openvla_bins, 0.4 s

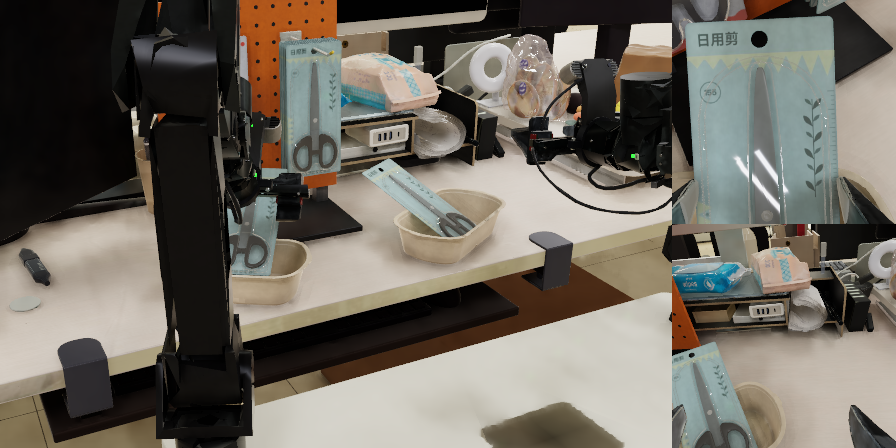R 278 -122 1147, -48 -23 85, 88 -10 47, 88. L -113 -13 1094, 5 33 94, 100 4 -7, 79. Camera 517, 0 -92 -40

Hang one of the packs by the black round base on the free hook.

128 128 128 128 128 128 255 160 109 116 170 103 125 196
